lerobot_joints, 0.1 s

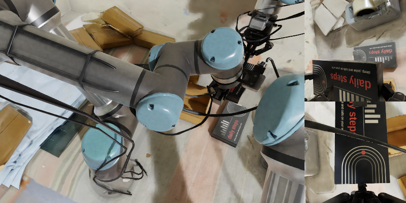R joints 119 -46 36 -73 -88 22, 583 186 248, -13 -2 -99, -12 99 -1, 1. L joints 28 -120 135 -121 -55 -154, 407 159 249, 62 7 -78, -78 -10 -62, 88. Camera -117 -1 702, 49 47 -73, 69 -72 0
{"right_j1.pos": 119.2, "right_j2.pos": -45.6, "right_j3.pos": 36.4, "right_j4.pos": -73.5, "right_j5.pos": -87.9, "right_j6.pos": 22.4, "right_grip.pos": 1, "left_j1.pos": 28.1, "left_j2.pos": -120.5, "left_j3.pos": 135.0, "left_j4.pos": -121.0, "left_j5.pos": -54.5, "left_j6.pos": -153.5, "left_grip.pos": 100}

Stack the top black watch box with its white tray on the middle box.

{"right_j1.pos": 119.4, "right_j2.pos": -45.0, "right_j3.pos": 35.3, "right_j4.pos": -72.4, "right_j5.pos": -87.8, "right_j6.pos": 20.6, "right_grip.pos": 0, "left_j1.pos": 27.3, "left_j2.pos": -119.4, "left_j3.pos": 134.1, "left_j4.pos": -119.8, "left_j5.pos": -53.2, "left_j6.pos": -156.6, "left_grip.pos": 100}
